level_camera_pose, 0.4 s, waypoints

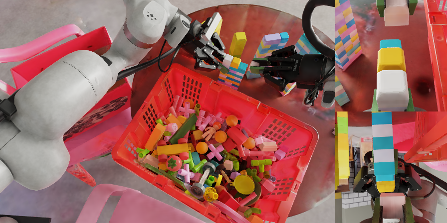R 218 640 389, -82 44 37, -42 -1 -91, 23. L 146 703 431, 78 49 -38, -43 -1 -90, 24. Camera 878, -4 93 37, 100 4 0
R554660347418544537458499409023 L537676358578549462457499410024

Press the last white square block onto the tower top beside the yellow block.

R551660351418543539457500410000 L536677358578550462457499410000
